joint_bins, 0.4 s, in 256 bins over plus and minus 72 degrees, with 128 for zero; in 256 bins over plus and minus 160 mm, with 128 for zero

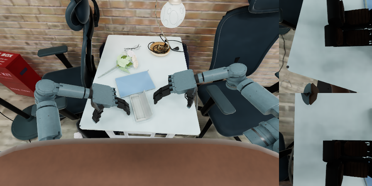R joints 145 -82 49 33 -74 72 -93, 406 -194 63, -15 -30 -94, -44 -83 34, 144, tips -79 -42 124, -124 -202 93, -100 -217 87, -14 -81 61, 5 -92 53. L joints -101 -105 -112 93 -40 -103 -91, 347 162 37, -22 44 -87, 53 -70 -48, 146, tips -82 47 121, -118 210 87, -92 221 83, -12 82 61, 8 92 53. Torso joints 82. Base. Head 0 56. Camera 61 -2 640, 57 0 -82, 0 -100 0

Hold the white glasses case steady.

127 127 128 128 128 126 128 254 128 128 128 128 128 128 128 128 128 128 128 128 128 128 128 129 127 127 127 125 130 130 254 128 128 128 128 128 128 128 128 128 128 128 128 128 128 128 128 128 128 128 128 128
